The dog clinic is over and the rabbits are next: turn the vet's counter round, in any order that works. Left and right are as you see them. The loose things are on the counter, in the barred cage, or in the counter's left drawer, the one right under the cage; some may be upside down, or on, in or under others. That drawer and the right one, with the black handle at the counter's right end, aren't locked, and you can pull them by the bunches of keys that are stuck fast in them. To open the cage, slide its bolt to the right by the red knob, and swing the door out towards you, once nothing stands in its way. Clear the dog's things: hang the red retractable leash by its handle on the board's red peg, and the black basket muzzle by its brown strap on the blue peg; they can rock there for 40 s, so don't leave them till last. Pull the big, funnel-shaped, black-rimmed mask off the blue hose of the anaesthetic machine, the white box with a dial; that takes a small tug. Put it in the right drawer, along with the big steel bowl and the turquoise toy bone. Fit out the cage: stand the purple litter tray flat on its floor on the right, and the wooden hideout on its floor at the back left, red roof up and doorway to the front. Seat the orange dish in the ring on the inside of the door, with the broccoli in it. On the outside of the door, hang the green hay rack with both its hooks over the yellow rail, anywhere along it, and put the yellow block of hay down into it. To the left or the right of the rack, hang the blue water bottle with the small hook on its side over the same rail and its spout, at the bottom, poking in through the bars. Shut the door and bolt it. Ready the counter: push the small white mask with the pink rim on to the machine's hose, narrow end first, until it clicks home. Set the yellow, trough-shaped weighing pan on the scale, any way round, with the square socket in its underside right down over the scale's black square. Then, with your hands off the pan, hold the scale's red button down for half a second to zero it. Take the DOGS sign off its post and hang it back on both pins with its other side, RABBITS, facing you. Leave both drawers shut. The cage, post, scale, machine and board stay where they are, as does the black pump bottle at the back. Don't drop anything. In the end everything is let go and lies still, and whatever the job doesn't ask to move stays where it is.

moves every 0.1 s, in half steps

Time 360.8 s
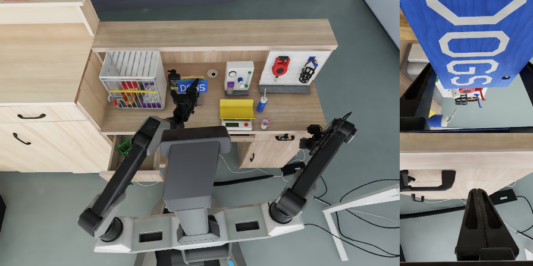C563 R631760376500571571600501500000 L495706420534507594501400507080

L500494478
L501494482
L501492484
L501492482
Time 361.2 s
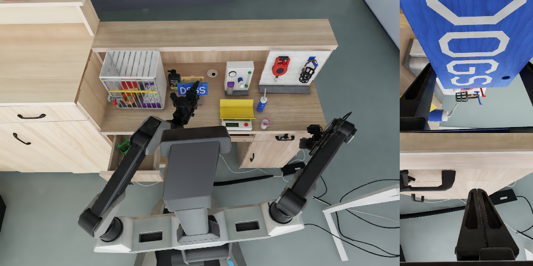C563 R631760376500571571600501500000 L495706416534508594501400507080

L501490484
L499492484
L499490484
L501492490
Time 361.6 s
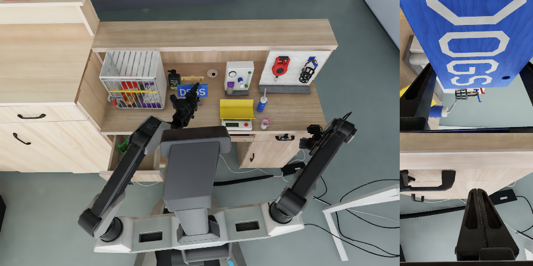C563 R631760376500571571600501500000 L495705413534508594501400508080

L502494496
L500494498
L500494500
L500494500
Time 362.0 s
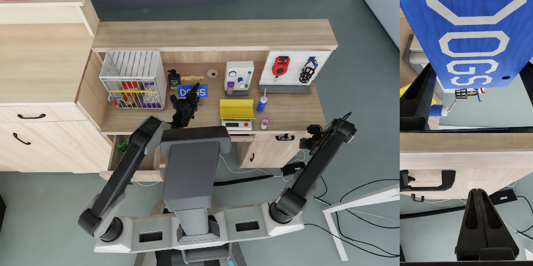C563 R631760376500571571600501500000 L495705413534508594502400508080

L500494500
L500496500
hold
hold
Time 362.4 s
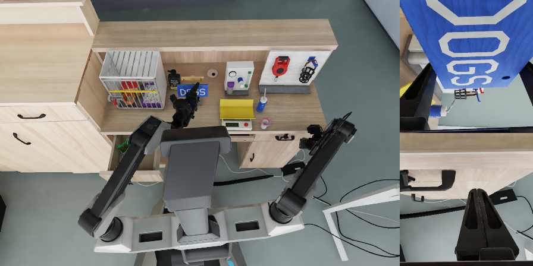C563 R631760376500571571600501500000 L495705413534507594501400507080

hold
R477482492502492502540 L505502490506508504490
R453464486504482504540 L507506483511516511490
R461466489502486504540 L503510484507512509490
R462460493504486502540 L501512484505512508490
